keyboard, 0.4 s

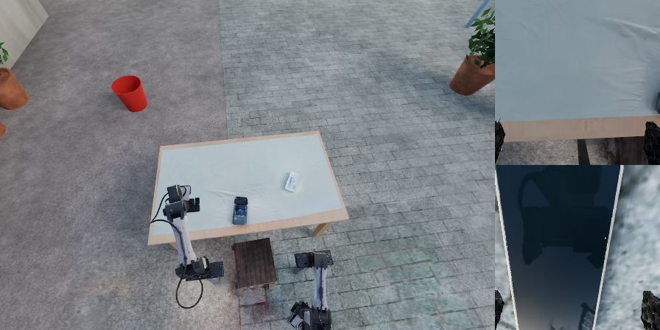R 360 1859 -31, 0 100 0, -77 0 63, 93. L -303 1095 450, -1 89 46, 100 -2 7, 94. Camera 1910, 0 85 53, 100 0 0

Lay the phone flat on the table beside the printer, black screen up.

R> d4 f10 s5
